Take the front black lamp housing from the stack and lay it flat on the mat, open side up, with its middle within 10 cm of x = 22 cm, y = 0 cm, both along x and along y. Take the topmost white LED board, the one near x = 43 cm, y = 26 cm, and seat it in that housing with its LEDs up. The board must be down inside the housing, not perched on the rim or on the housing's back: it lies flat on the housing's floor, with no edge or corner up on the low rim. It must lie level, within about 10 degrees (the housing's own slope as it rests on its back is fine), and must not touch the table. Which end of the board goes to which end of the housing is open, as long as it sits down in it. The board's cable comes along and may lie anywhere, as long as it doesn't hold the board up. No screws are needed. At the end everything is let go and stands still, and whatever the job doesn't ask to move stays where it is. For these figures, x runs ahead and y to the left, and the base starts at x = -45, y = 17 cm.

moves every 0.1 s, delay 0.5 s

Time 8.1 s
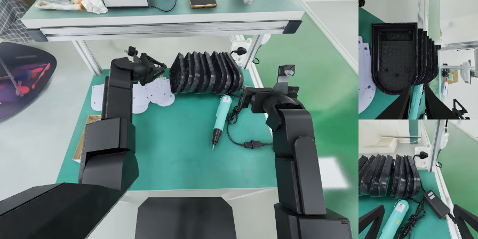C560 R559598340500538592600498501099e570608224 L483610375576539551543410505020e445597271

L507495501
L506495501
L506495501
L504497500
L502498500
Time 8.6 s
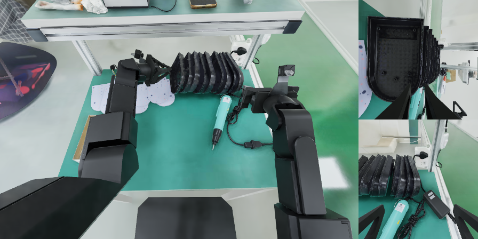C560 R559598340500538592600498501099e570608224 L484614376577541549542410508020e445595274

hold
hold
hold
L504501502501500499500
L508503504
L516509507501500498500
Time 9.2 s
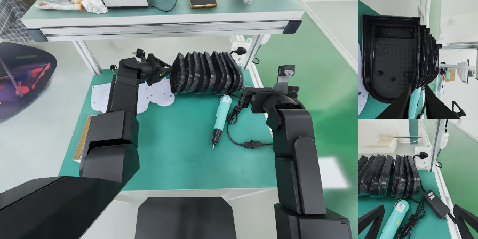C560 R559598340500538592600498501099e570608224 L486613376578540548542409507020e446595275

L521512509502500498500
L521514507500500498500
L518514505
L511511504e495493508
L508507503e492493508
L501507502500501503500
L493506503
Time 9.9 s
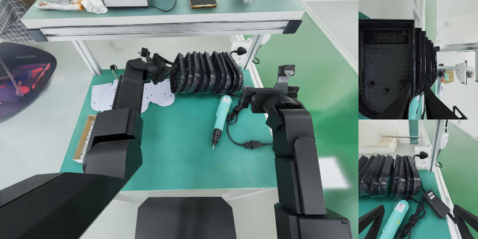C560 R559598340500538592600498501099e570608224 L491614380578535551539408503020e448594277

L491507501499499502480
L491506500499499502480
L491505500500499501492
L492504500
L491505500
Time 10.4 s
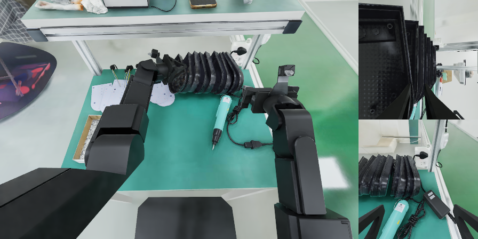C560 R559598340500538592600498501099e570608224 L500616382580533550537407503020e449591281

L492505500
L492500499
L494495497
L493486495
L490479493e491506490
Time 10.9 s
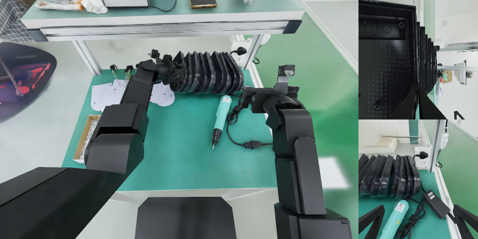C560 R559598340500538592600498501099e570608224 L499617382579533551537407503003e449591281

L490479496e489504493
L492483497503501502497
L497489499
L501493499
L500496499
